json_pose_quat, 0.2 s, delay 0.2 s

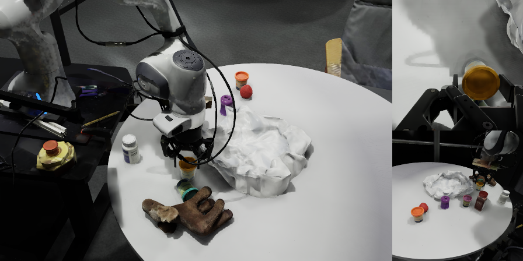R 483 -148 51, -2 0 -100, 99 16 -2, 61. Camera 701 -905 906, -18 71 -68, 97 25 0
{"arm": {"position": [0.483, -0.148, 0.051], "rotation": [0.006, -0.646, -0.763, 0.008], "gripper": 0.061}}

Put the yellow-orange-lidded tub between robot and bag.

{"arm": {"position": [0.486, -0.148, 0.048], "rotation": [-0.002, -0.644, -0.765, 0.001]}}
